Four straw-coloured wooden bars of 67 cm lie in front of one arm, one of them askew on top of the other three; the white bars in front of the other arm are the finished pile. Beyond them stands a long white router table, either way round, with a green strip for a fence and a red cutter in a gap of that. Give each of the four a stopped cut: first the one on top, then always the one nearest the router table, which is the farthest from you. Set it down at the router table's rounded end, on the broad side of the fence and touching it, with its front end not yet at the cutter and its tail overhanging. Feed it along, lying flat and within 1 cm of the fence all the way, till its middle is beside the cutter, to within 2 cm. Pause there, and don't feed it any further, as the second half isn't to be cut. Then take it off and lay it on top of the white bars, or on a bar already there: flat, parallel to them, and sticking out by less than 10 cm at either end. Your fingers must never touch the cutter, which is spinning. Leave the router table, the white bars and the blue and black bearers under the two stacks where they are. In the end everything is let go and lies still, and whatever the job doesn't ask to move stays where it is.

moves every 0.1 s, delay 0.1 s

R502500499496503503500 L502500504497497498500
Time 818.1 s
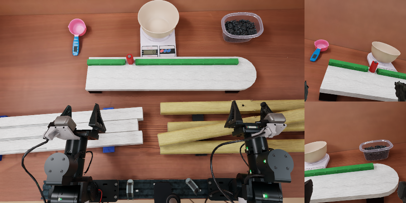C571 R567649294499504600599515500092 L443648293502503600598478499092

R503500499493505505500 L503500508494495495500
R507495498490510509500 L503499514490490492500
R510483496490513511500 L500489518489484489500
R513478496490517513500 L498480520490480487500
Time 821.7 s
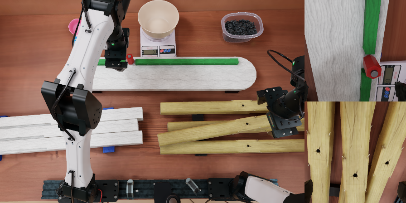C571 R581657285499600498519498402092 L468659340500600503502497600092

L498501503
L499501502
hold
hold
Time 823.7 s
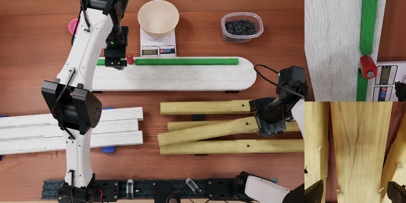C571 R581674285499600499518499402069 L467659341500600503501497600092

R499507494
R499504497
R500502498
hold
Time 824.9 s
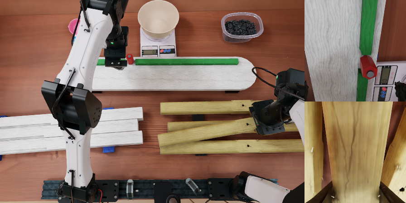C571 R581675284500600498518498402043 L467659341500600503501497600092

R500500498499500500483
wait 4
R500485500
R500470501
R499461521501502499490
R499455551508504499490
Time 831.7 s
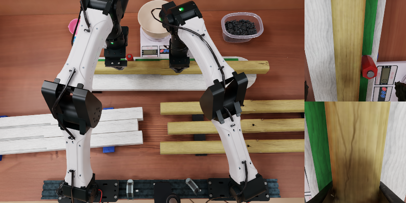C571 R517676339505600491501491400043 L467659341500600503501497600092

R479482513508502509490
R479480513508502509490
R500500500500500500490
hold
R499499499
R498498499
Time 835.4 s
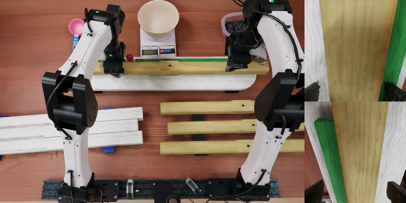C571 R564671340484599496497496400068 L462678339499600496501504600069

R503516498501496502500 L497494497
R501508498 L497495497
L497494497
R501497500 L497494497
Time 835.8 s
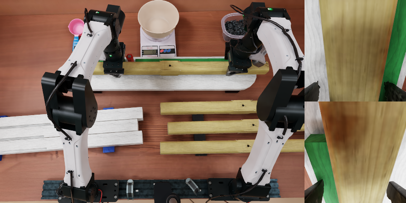C571 R564676340483598496500496400068 L462678339499600496502504600069

R501497500 L497494498
R501497500 L498495500
R501497500 L499495501
R501497500 L500496501
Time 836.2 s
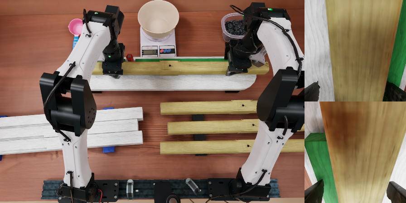C571 R564676340482598496501496400068 L461677338499600496502504600069

R502497500 L500497501
R502497501
R502498501
hold
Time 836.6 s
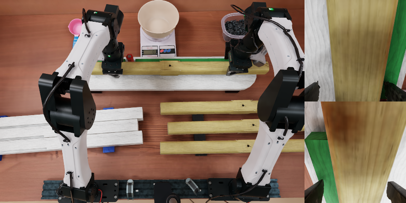C571 R564676340482598496501496400068 L461676338499600497502503600069

hold
hold
R500499501500500500460
R500501501500500500460
R500501501500500500477
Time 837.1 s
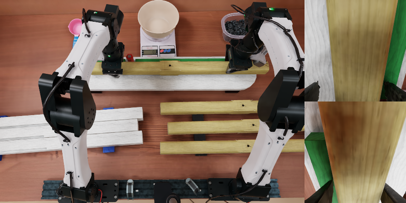C571 R564676339482598495501495400043 L461676338499600497502503600069

R500501503501500500483
R500501503501500499483
R500501503501500500483
R500506503
R500507503
R500509502
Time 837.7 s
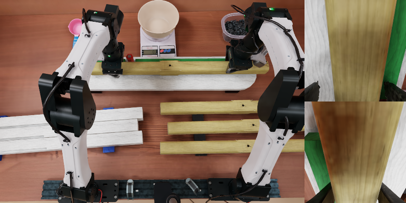C571 R564676339482598495501496400043 L461676338499600497502503600069

R500508502
R493508506501501501490
R486508510501502503490
R475508511501502504490
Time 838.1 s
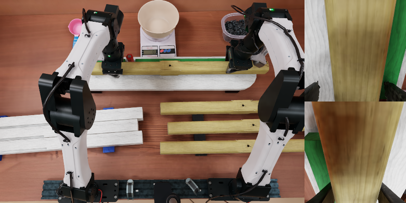C571 R564676339482598496501496400043 L461676338499600497502503600069

R466508511501503504490
R455508511501503504490
R444507510501503504490
R436506509501503505490
R432505508501503507490
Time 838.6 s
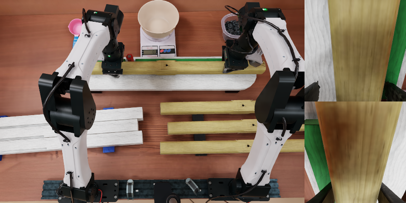C571 R558676339486599496502496400043 L461676338499600497502503600069

R430507508502503509490
R431509507501503510490
R433511506501503510490
R431512506501503510490
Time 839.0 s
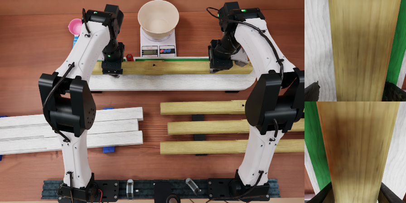C571 R545676339488599497501497400043 L461676338499600497502503600069

R430514506500503510490
R429512505500503511490
R441514506499502511490
R445511505498502511490
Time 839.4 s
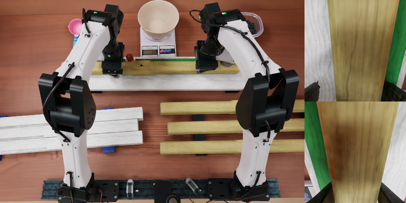C571 R534676339488599499501500400043 L461676338499600497502503600069

R448512506498502511490
R449512505498502510490
R448512505498502510490
R451513505498502511490
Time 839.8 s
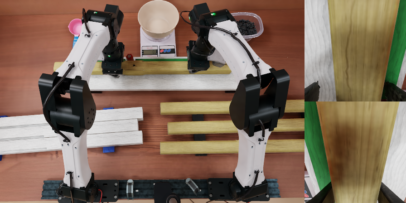C571 R528676339488599499501499400043 L461676338499600497502503600069

R455515505498502510490
R461517505498502510490
R461518505498502510490
R460518505498502510490
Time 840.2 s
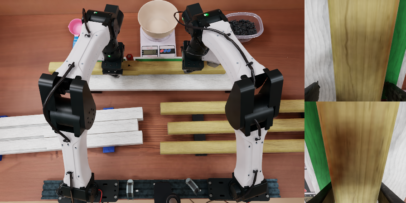C571 R525676339488599499501499400043 L461676338499600497502503600069

R458516505498502510490
R457516505498502510490
R458514505498502510490
R462514505498502509490
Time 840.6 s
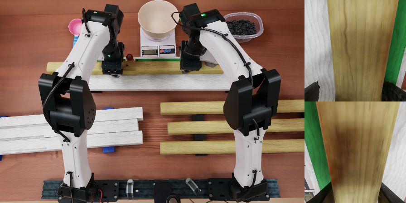C571 R523676339488599499501499400043 L461676338499600497502503600069

R465516505498502509490
R467516505498502509490
R469515505498502509490
R500500500500500500490
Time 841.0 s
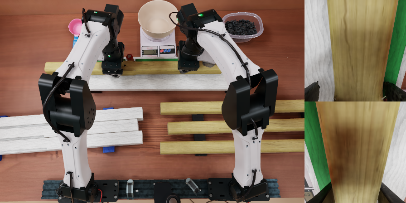C571 R522676339487599499501499400043 L461676338499600497502503600069

hold
R498501501
R495501500
R495501500
R496501500
R497501500
R498501501
R498501501
R498501501
R498501501
R498501501
R498501500
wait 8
R499501501500500500526 L500500500500500500460
R499501501500500500526 L500500500500500500460
R499501499499500500518 L500500499499500500477
R502501497 L500501498499500500483
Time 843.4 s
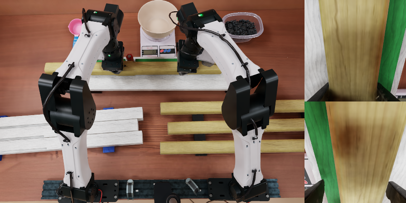C571 R521676340485599501501501400068 L461676339499600498502502600043

R502501497 L500500499499500500482
R503501498 L500500499499500500482
R502501499
R502501499
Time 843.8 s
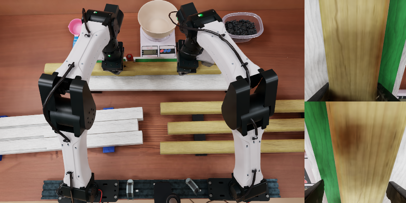C571 R521675340485599501501501400068 L461676338499600497501503600043

R505488499
R508475499
R520465497
R531462493
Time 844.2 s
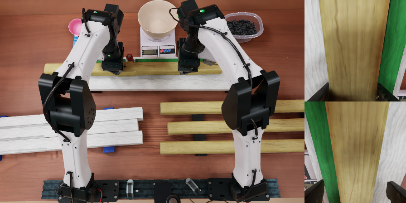C571 R521669338486599499501499400068 L461676338499600497502503600043

R548472481
R559476475504499502500
R563486466503498502500
R562497464501496502500
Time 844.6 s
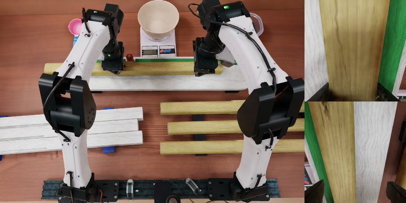C571 R539663331486599499498498400068 L461676339499600497502503600043

R560504462500495501500 L500494493
R559505462500495502500 L499486486
R559503462501495502500 L497471483500500499490
R559502462501495502500 L495455481500500498490
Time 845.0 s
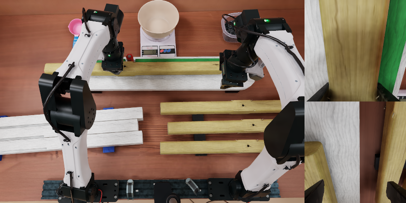C571 R559664319484599496497496400068 L461676337498600495502505600043

R558503462501494501500 L485444478503500497490
R558504461501493501500 L476436482508500495490
R550504465501493501500 L462445473510499495490
R541504469501493501500 L453462460507498496490
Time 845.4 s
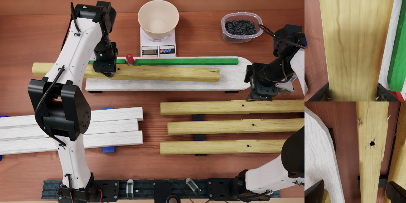C571 R580665307483598497497496400068 L450662328498600494500506600043

R523503479501493501500 L451480450504499496490
R510502487501494501500 L453490447502500497490
R502501491501495500500 L455493449502501497490
R500501492500497500500 L456492449503502497490
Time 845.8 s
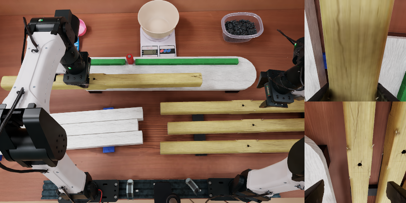C571 R584665305482598497501497400068 L434660314499600493496507600043

R500501492 L455492450504502497490
R501501492 L455493450504503498490
R501501494 L456495450503503498490
R501501496 L457497450503504498490
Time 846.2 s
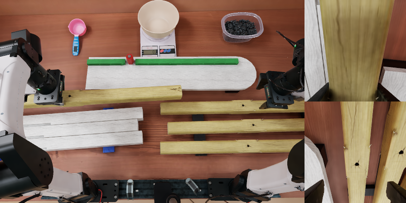C571 R584665303482598497502497400068 L416659298500600495492505600043

R501501498 L457498450503504498490
L457499450502505499490
L458499451502505499490
L458500451502505499490
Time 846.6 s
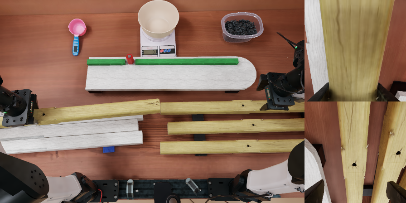C571 R584665303482598497503497400068 L398658283501600495490505599043

L463507455502506499490
L467513459502506499490
L483525474502507499490
L498535485501506497490
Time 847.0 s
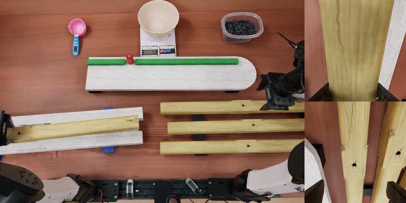C571 R584665303482598497503497400068 L383661270499600498489502599043

L509536493500505496490
L513532496499503494490
L511526497500501495490
L511524497500500495490
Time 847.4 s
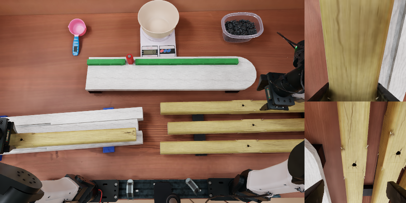C571 R584665303482598497503497400068 L382669269498600497494503600043

L512523497500500495490
L512523497500500495490
L510519497500500496490
L508514496499499497490
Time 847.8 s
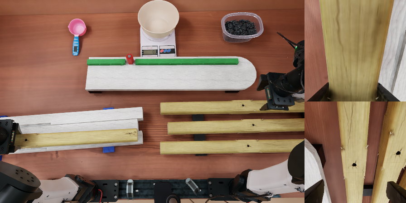C571 R584665303482598497503497400068 L384674269501600499495501600043

L507510496
L507509496
L507509496
L507509496
L506507496
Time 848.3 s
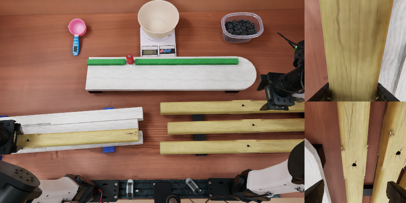C571 R584665303482598497502497400068 L385675269502600498494502600043

L503504497
L502502498
L502502498
R499511500 L501501499500500501519
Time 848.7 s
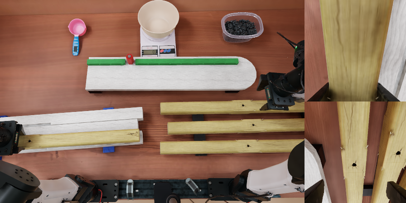C571 R584666303482598496503497400068 L385676269502600498494502600045

R499521501501499500500 L500499500500500502519
R499532501 L500499500499500501515
R499538501 L499497500
R498537500 L498488500
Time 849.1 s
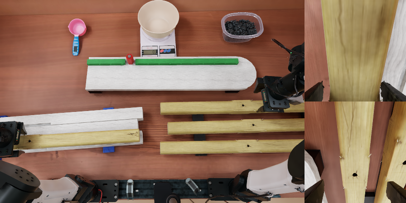C571 R584674303483599499502499400068 L385676268502600497494503600061

R498536499497499501500 L499480501
R498532498497499501500 L497466502
R498528499497499501500 L492454506503500504500
R498518499 L491453507504500506500
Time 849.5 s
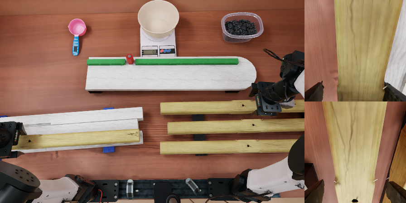C571 R584683303483598499502499400068 L386671267505600495494506600061

R498512500 L491458506504500506500
R499508501 L494471505503500504500
R499507501 L494481504502500504500
R499507501 L496487503502500503500
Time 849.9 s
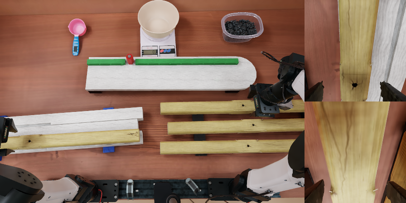C571 R584684302482598498502498400068 L385663268503600496494504600061

R499507501 L496488503502500503500
R499506501 L496488503502500503500
R499503501 L496488503502500503500
L497490503502500502500
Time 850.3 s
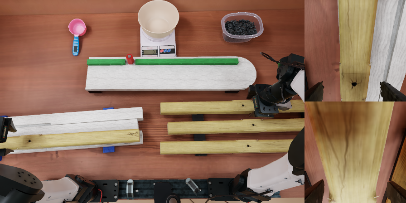C571 R584686302482598496503497400068 L385662268502600497494503600061

L499493502
L499496501
hold
hold
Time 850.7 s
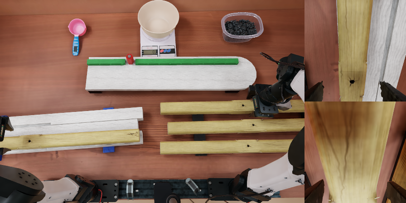C571 R584686302482598496503497400068 L384660269500600498494502600061

hold
hold
R500500500500500500460 L511500510500500500508
R500500500500500500460 L522500520500501500508
R500500500500500500478 L535500531
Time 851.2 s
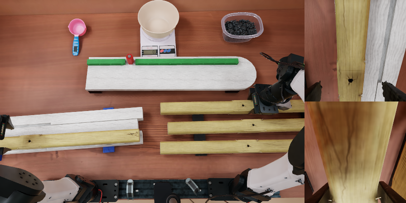C571 R584686303482598497503498400043 L386659272500600498496502600068

R499500499500500500483 L541502533
R500500499500500500483 L545504534499497498500
R500500499500500500483 L546505533498496498500
R499487499 L546505534498496498500
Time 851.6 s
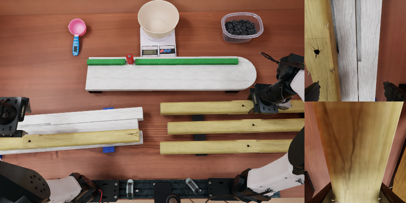C571 R584686303482598497503498400043 L400658285498600499501501600068

R499475499 L544505535498495498500
R501458501 L542505537498495499500
R503442509505500499490 L542508538497495498500
R503433528510500497490 L542510537496495498500
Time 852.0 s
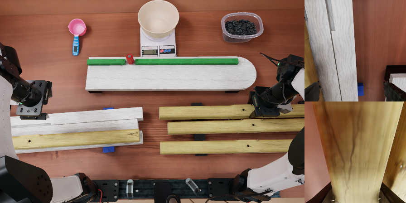C571 R583681298479597487503487401043 L416657298498600501503499600068

R501430537512500497490 L542509537496495498500
R494446552512501497490 L542509538497495498500
R488465562510503498490 L543509538497495499500
R480485566506504499490 L543510538496496499500
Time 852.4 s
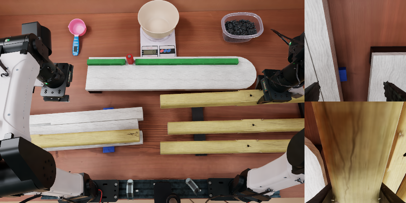C571 R582666314483598494506495400043 L432656313498600501503499600068

R475493562502505500490 L543511538496496499500
R471493559503506501490 L542512539496496499500
R469491559505506500490 L542513538496497499500
R476497545506506501490 L543513538496497499500
